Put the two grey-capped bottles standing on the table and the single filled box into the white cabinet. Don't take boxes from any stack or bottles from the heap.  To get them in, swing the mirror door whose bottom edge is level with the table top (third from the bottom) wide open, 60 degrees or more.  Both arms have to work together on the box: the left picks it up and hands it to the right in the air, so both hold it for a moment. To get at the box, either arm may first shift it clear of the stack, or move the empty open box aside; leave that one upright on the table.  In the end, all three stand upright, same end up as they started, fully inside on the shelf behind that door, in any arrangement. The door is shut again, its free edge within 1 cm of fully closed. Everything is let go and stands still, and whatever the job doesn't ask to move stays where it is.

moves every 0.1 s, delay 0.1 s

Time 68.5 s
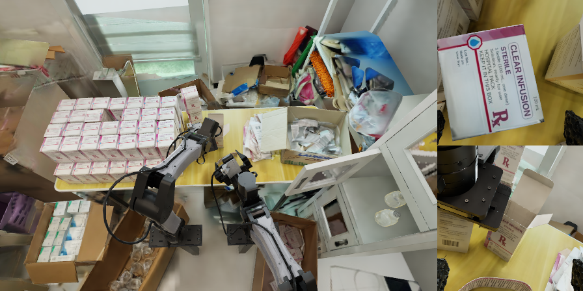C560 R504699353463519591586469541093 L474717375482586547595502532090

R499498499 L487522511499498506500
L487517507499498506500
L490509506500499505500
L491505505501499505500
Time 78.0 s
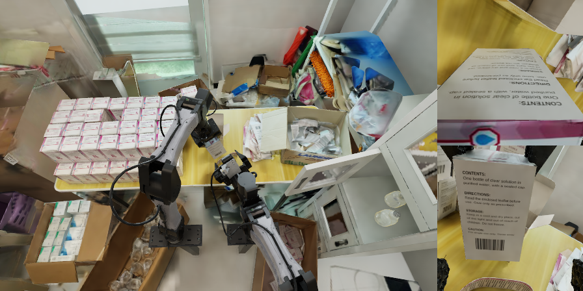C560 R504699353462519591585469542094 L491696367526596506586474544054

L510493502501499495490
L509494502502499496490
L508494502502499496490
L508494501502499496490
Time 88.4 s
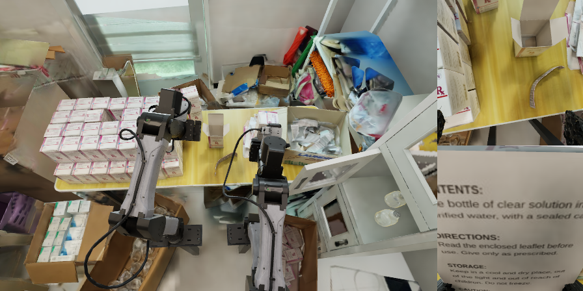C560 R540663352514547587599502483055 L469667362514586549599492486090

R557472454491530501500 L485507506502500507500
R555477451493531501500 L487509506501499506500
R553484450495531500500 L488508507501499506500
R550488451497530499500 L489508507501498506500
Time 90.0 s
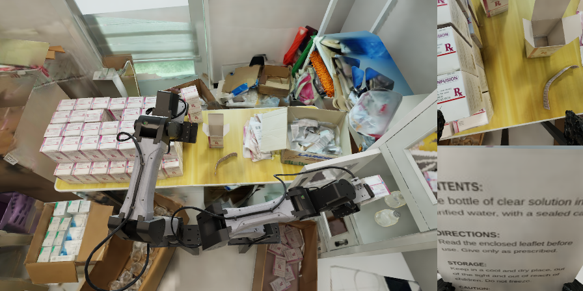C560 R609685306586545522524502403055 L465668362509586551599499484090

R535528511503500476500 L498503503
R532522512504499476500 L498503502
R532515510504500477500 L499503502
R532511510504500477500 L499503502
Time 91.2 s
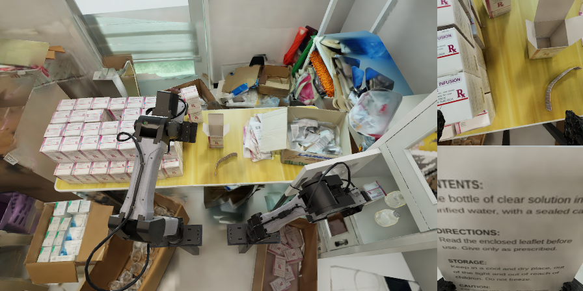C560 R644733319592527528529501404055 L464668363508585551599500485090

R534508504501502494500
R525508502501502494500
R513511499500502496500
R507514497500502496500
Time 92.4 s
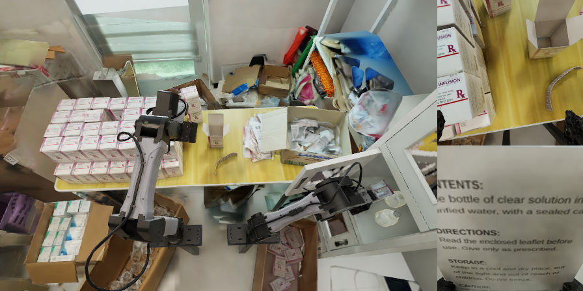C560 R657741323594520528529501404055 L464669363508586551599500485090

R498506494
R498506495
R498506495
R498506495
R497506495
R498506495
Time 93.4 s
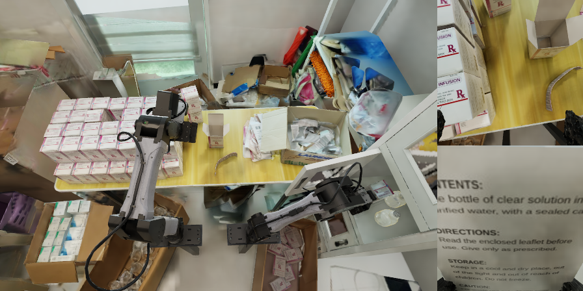C560 R657741323594520528529501404055 L464669363508586551599500485090

R498506495
R498506495
R497506496
R497506496
R497506497
R497506496
R497506496
R497506496
R497506497
R497506497499501502524
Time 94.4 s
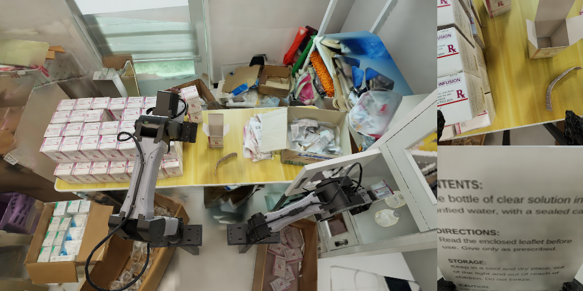C560 R657741323594519528528501404055 L464669363508586551599500485090

R497506497499501502524
R497506497499501502516
R497506497
R497506497
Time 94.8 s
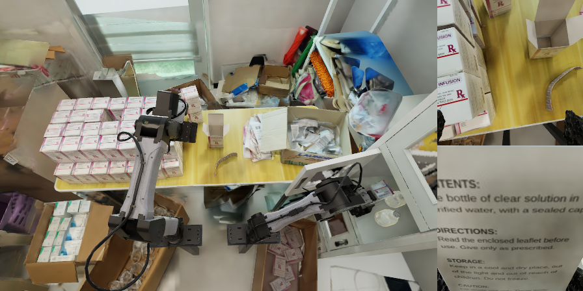C560 R657741322594519528528501404078 L464669363508586551599500485090

R497506498
R492501497499500501500
R487496496500500499500
R470496492499500502500
R458493490499500503500
R445490486497500512500
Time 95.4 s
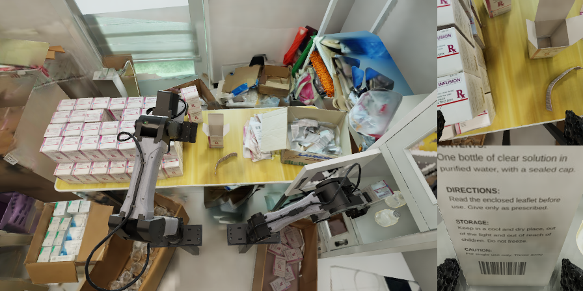C560 R651743321594522527528500404078 L464669363508586551599500485090

R440487485496501518500
R441475484495501521500
R442473484495501523500
R445474484495501523500
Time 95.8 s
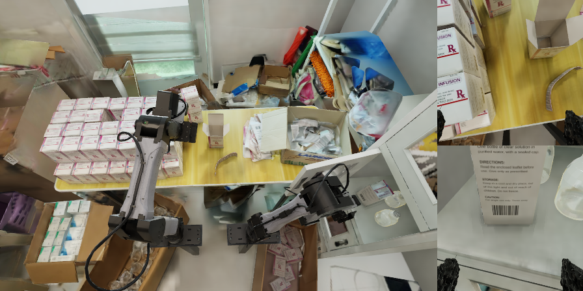C560 R633736315590536526527500404078 L464669363508586551599500485090

R445480485495501523500
R444486485495501523500
R443490484494501524500
R443488484494501523500
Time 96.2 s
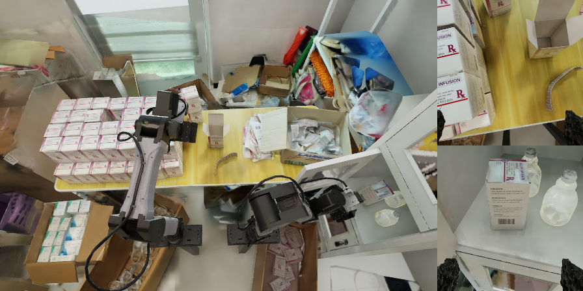C560 R621717312588541525527501404078 L464669363508586551599500485090

R446484484495501521500
R454473486496500517500
R459467487496500513500
R465470488497501510500
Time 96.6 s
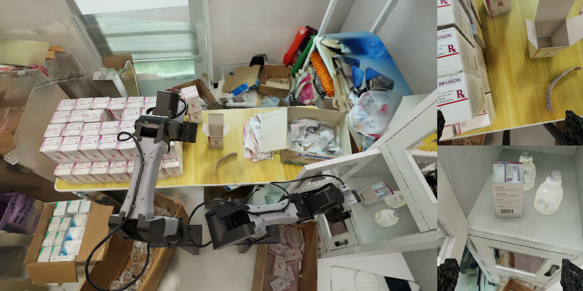C560 R610703308585548523526502403078 L464669363508586551599500485090

R469473490497500508500
R477479492497500505500
R484481493498500502500
R488489494
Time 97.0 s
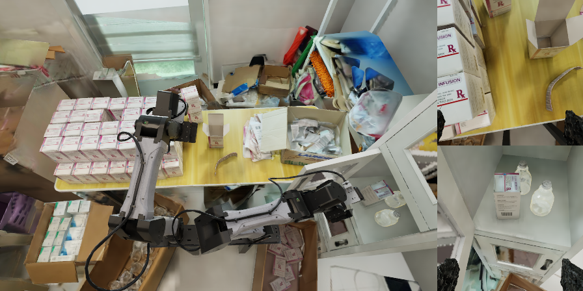C560 R605692307584550523525502403078 L464669363508586551599500485090

R490494495
R491495496
R492494497
R493493497
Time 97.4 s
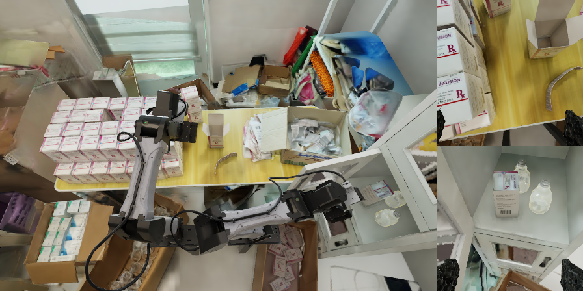C560 R604691306583551522525502403078 L464669363508586551599500485090

R493492497
R493492497
R493492497
R493492497
R493492497
R494493498
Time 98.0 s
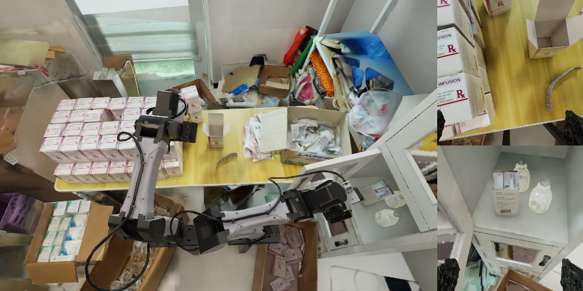C560 R603691305583551522525501403078 L464669363508586551599500485090

R496498499
R498502500
R499503500
R499502500
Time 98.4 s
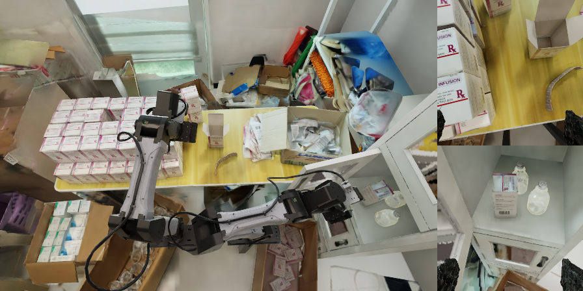C560 R602689305584550522525500403078 L464669363508586551599500485090

hold
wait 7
R492504501499499506494
R484507501498499512494
R474494504496497517488
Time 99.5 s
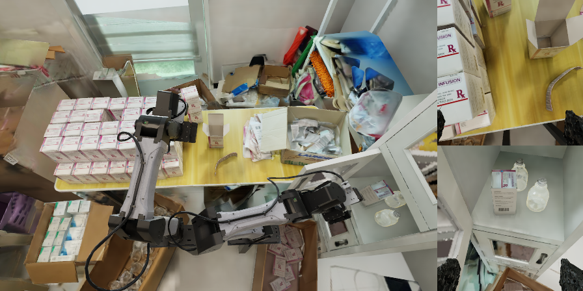C560 R601690304582553521525500403075 L464669363508586551599500485090

R467484507495496521488
R460473513493495522488
R454471514492495522488
R448477520492495520488
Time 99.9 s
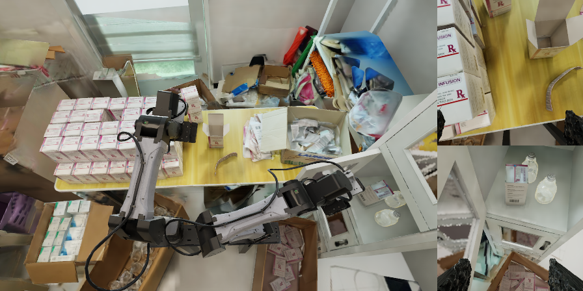C560 R594677309574562525532500405058 L464669363508586551599500485090

R446481523492496516488
R450489540494495512488
R459492551497495508488
R483513562500501506488
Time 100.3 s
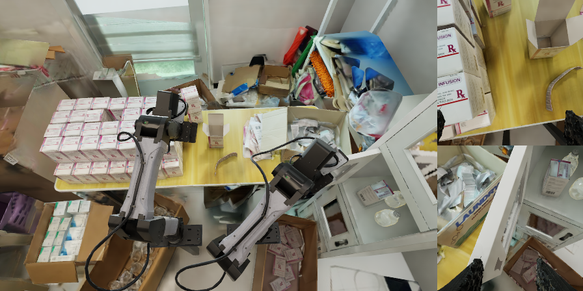C560 R576664324561569538551502414040 L464669363508586551599500485090

R503530568501506504488
R519548545501512500488
R525557526501514496488
R526547488501516492488
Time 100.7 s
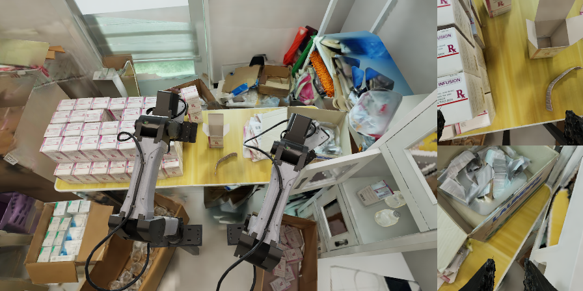C560 R572675343554576536553502415022 L464669363508586551599500485090

R527529465503516489489
R529508449506516486491
R529496444506514483494
R533493447505511481495
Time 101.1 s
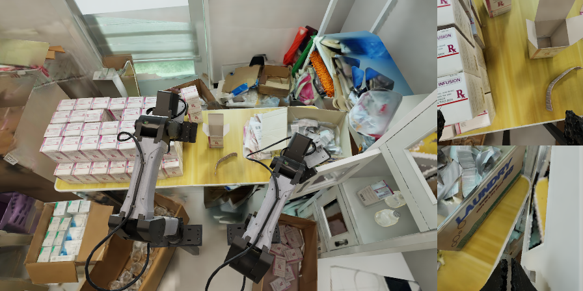C560 R579686332564572529540502408004 L464669363508586551599500485090

R535494451504508481500
R541493456503506480500
R545490461503504478500
R551489465503503478500
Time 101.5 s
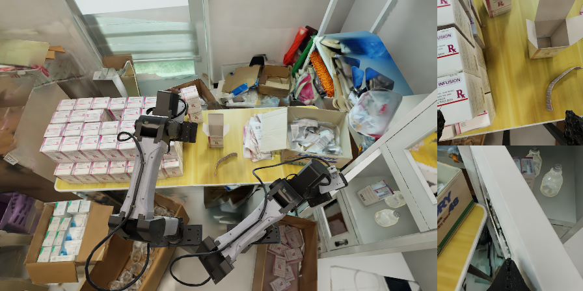C560 R591684311580557519522502403000 L464669363508586551599500485090

R555486466502503477504
R559485468501503478500
R563485469500503479500
R565491474500502483500
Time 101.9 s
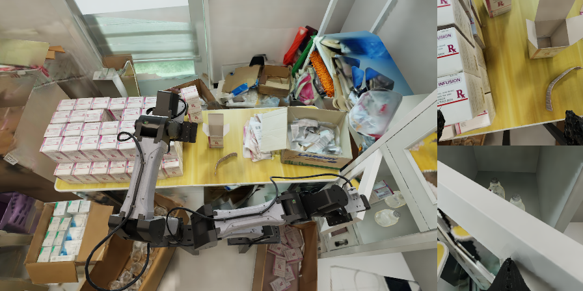C560 R607683296590543509509501400000 L464669363508586551599500485090

R564494476500501485500
R556498484500500489500
R549494489500499490500
R541486495500498491500
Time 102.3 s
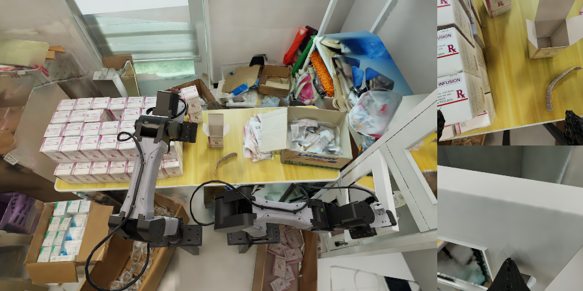C560 R625689287591541504504501400000 L464669363508586551599500485090

R537483497500498491500
R531484498500499492500
R529489500500499494500
R525491501500499495500
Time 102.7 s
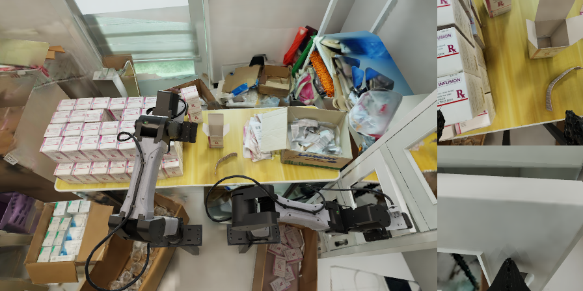C560 R634689285592539504504501400000 L464669363508586551599500485090

R522492501500499495500
R518492502500499495500
R517493502500499495500
R513493502500499495500
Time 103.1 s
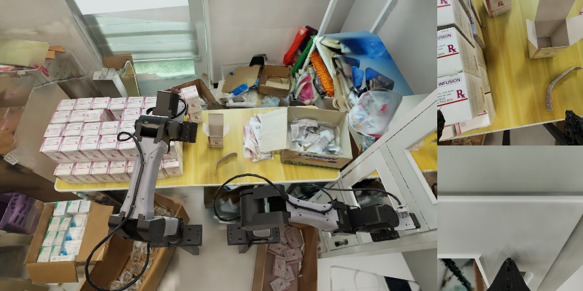C560 R639689285592539504504501400000 L464669363508586551599500485090

R511493502500499496500
R503496503500498497514
R496499503500498498511
R478505503500498499537
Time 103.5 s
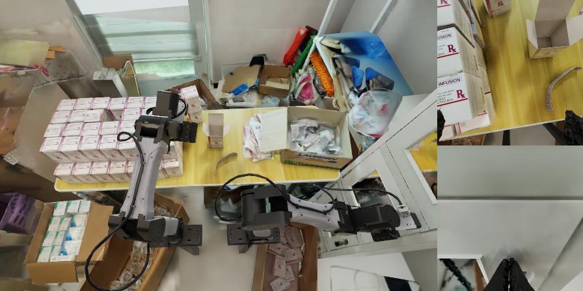C560 R639689285592539504504501400008 L464669363508586551599500485090

R459511502500499500529
R450513502500499501538
R453513503500498501523
R468512502501498502520
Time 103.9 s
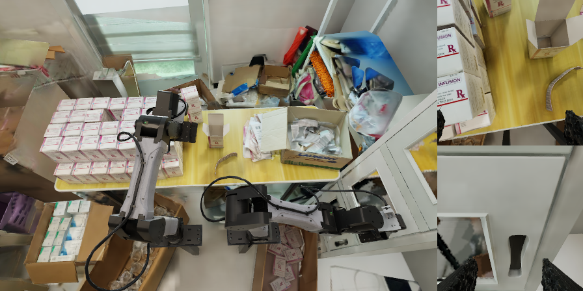C560 R628689284593537503504500400056 L464669363508586551599500485090

R477515502501499503508
R487515503501499503505
R492515504501498503500
R494514503501498503500
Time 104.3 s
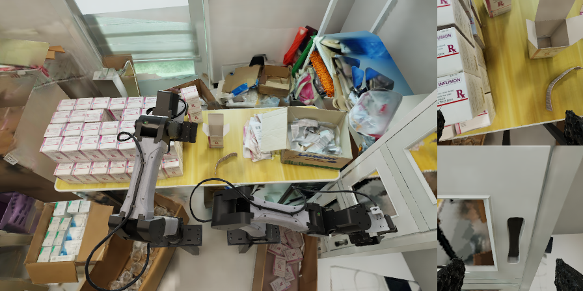C560 R622689284593536503503500400070 L464669363508586551599500485090

R496513503501499503500
R496512503
R496512504
R496512503
R496511503
R496511503
R496511503
R496511503
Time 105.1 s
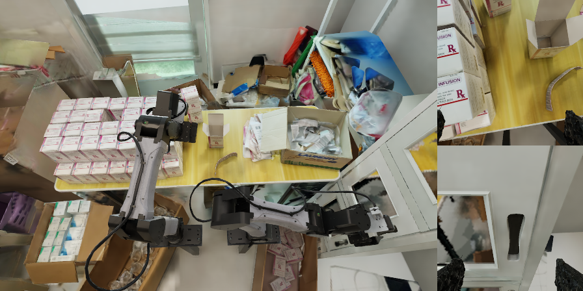C560 R622689284593537503504500400070 L464669363508586551599500485090

R496511503
R497509503
R498505503
R499501503
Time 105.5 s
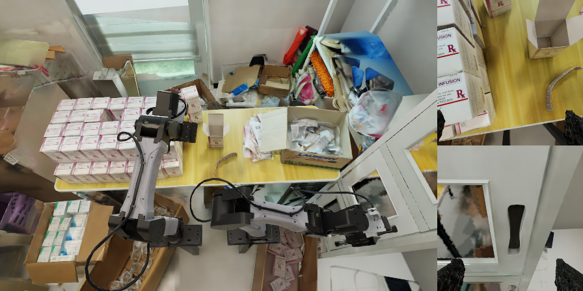C560 R621692284592539503504500400070 L464669363508586551599500485090

R500500502
hold
hold
hold
